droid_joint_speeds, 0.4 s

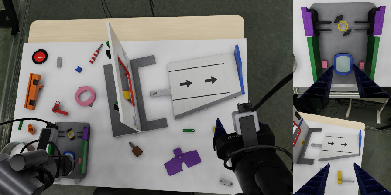R joints 48 -55 -4 -138 -32 24 -78, 245 -319 200, 72 19 -67, 26 -97 0, 56. L joints 21 22 -36 -122 -4 80 54, 123 163 26, 16 1 -99, 1 -100 -1, 47. Camera 155 -203 856, 21 13 -97, 3 -99 -13

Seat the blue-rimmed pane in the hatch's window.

[0.00, 0.00, 0.00, 0.00, 0.00, 0.00, 0.00, 0.45, 0.01, 0.00, 0.00, 0.00, 0.00, 0.00, 0.00, 0.63]
